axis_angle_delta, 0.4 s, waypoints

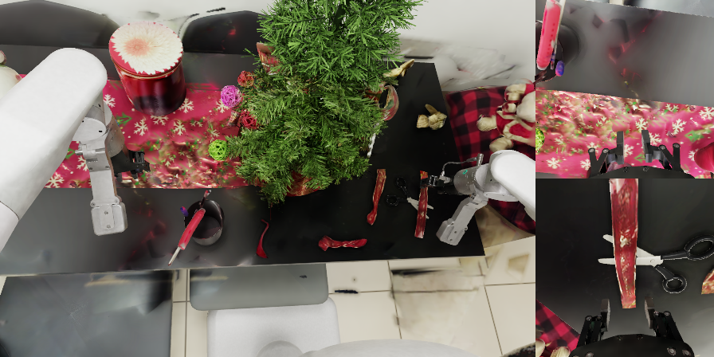R 427 -358 53, 24 -8 -97, 31 95 0, 42. L 413 373 199, 1 0 -100, -17 98 0, 21. Camera 152 200 861, 35 -14 -93, -6 -99 13

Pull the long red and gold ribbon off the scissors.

right position: -0.1 0.3 -3.7; rotation: 0.09 -0.13 0.99 1.1; gripper: 4.2
left position: -0.1 0.0 -0.1; rotation: -0.27 0.81 -0.53 0.3; gripper: 2.2
